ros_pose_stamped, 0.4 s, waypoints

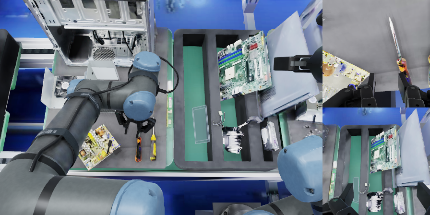R 373 -288 435, 48 1 -88, 0 -100 -2, 88. L 313 124 55, -41 21 -88, -31 -95 -8, 36. Camera 73 22 985, 34 0 -94, 0 -100 0
right_pose: {position: {x: 0.3732, y: -0.2880, z: 0.4350}, orientation: {x: -0.969, y: 0.002, z: -0.246, w: 0.008}}
right_gripper: {position: 0.0876}
left_pose: {position: {x: 0.3133, y: 0.1244, z: 0.0551}, orientation: {x: -0.960, y: 0.143, z: 0.228, w: 0.077}}
left_gripper: {position: 0.0357}

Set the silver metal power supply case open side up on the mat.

left_pose: {position: {x: 0.3534, y: 0.1538, z: 0.0757}, orientation: {x: -0.811, y: 0.447, z: 0.291, w: 0.240}}
left_gripper: {position: 0.0358}
